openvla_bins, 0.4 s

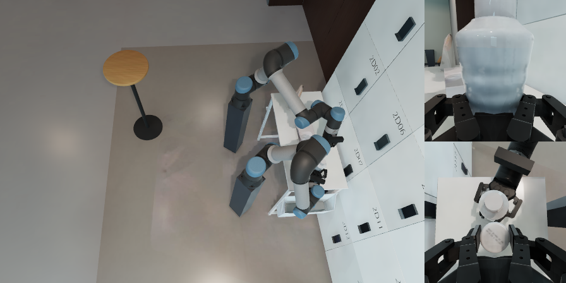R 693 49 1770, 0 73 69, -100 5 -5, 38. L 706 150 1901, 36 -83 43, 93 33 -15, 33. Camera 1824, 2 -45 -89

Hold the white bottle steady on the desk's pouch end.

123 81 189 128 128 128 0 128 128 128 128 128 128 219
